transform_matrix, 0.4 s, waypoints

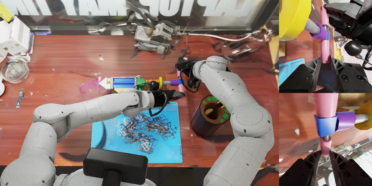R 628 -141 83, 45 44 -78, -18 90 40, 24. L 493 -163 76, 43 -82 -38, 4 -40 91, 24. Camera 0 -62 1121, 41 7 -91, 17 -98 0
right matrix: -0.874 -0.179 0.452 0.628 0.044 0.897 0.441 -0.141 -0.485 0.405 -0.775 0.083; gripper: 0.024
left matrix: 0.901 0.037 0.433 0.493 0.410 -0.404 -0.818 -0.163 0.144 0.914 -0.379 0.076; gripper: 0.024

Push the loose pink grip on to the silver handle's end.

right matrix: -0.874 -0.178 0.453 0.621 0.044 0.898 0.438 -0.143 -0.484 0.402 -0.777 0.082; gripper: 0.000
left matrix: 0.900 0.037 0.434 0.493 0.410 -0.404 -0.818 -0.163 0.145 0.914 -0.379 0.076; gripper: 0.000
